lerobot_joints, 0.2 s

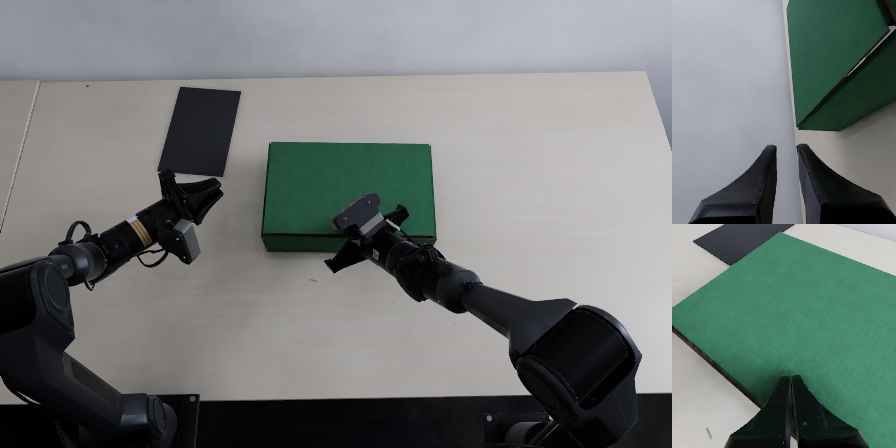R joints 41 107 -52 1 -9 -1, 349 3 101, 58 49 -65, 66 -75 1, 0. L joints 21 109 -37 73 -68 54, 384 237 150, 69 -69 -23, -30 1 -95, 15. Camera 9 -2 911, 39 3 -92, 5 -100 -1
{"right_j1.pos": 41.0, "right_j2.pos": 107.2, "right_j3.pos": -51.7, "right_j4.pos": 1.1, "right_j5.pos": -9.0, "right_j6.pos": -0.7, "right_grip.pos": 0, "left_j1.pos": 20.7, "left_j2.pos": 109.2, "left_j3.pos": -37.5, "left_j4.pos": 73.0, "left_j5.pos": -67.9, "left_j6.pos": 54.1, "left_grip.pos": 15}

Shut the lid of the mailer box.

{"right_j1.pos": 42.0, "right_j2.pos": 107.6, "right_j3.pos": -51.9, "right_j4.pos": 0.9, "right_j5.pos": -8.0, "right_j6.pos": -1.0, "right_grip.pos": 0, "left_j1.pos": 20.7, "left_j2.pos": 109.2, "left_j3.pos": -37.5, "left_j4.pos": 73.0, "left_j5.pos": -68.0, "left_j6.pos": 54.1, "left_grip.pos": 16}
